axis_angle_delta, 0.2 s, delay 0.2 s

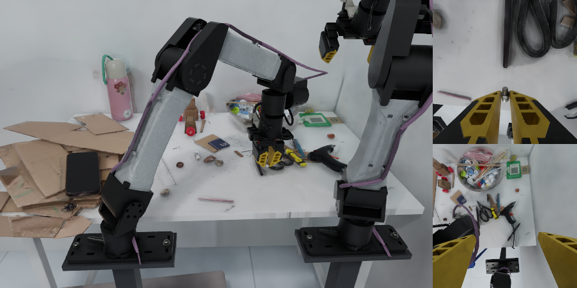R 271 -277 320, 47 0 -88, -2 -100 -1, 94. L 236 -96 61, -2 2 -100, 12 -99 -2, 12. Camera -477 65 509, 88 -4 -48, -4 -100 0

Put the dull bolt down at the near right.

right position: 0.0 0.0 0.0
left position: -6.5 -6.2 -2.8; rotation: -0.09 -0.05 0.99 14.6; gripper: 0.0
